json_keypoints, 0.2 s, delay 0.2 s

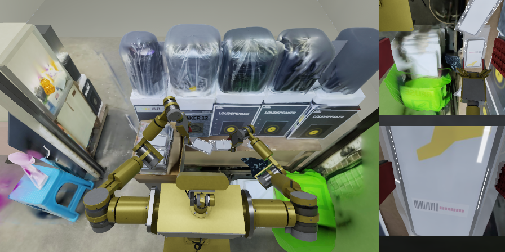R 585 -247 18, 16 25 -96, -98 -4 -17, 80. L 450 52 379, -1 -26 -96, 100 -3 0, 81. Camera -128 23 1432, 53 3 -85, 2 -100 -2
{"right": {"points": [566.6, -276.8, 132.9, 634.7, -244.8, 26.8, 535.9, -248.6, 9.7]}, "left": {"points": [451.7, 83.5, 495.2, 500.7, 50.4, 379.2, 400.0, 53.3, 379.7]}}

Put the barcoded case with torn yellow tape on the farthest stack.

{"right": {"points": [571.0, -276.8, 131.0, 637.9, -244.0, 23.8, 536.2, -248.1, 8.5]}, "left": {"points": [450.7, 81.5, 493.3, 500.3, 48.5, 377.2, 397.4, 51.7, 377.9]}}
